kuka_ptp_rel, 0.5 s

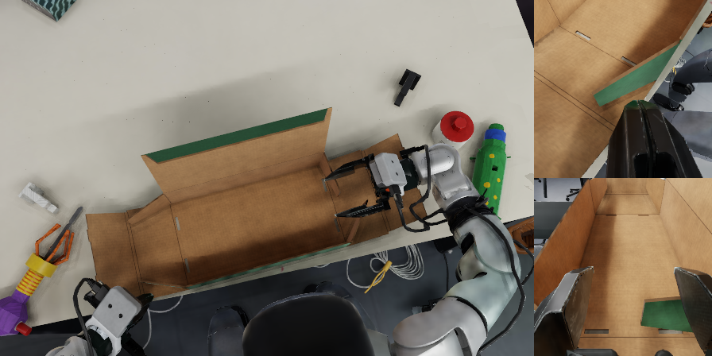R joints -37 -54 42 35 57 -25 86, 256 -123 84, -2 98 -22, 100 2 0, 57. L joints 31 48 37 -35 -23 30 -69, 166 209 71, 44 -61 -66, -80 -59 1, 0. Camera 76 37 933, 27 -6 -96, -23 -97 0

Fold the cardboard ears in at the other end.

R: GRIP(56.9)
L: PTP_REL {A1 -20.25, A2 5.40, A3 -16.01, A4 -2.63, A5 -2.10, A6 18.04, A7 11.06}
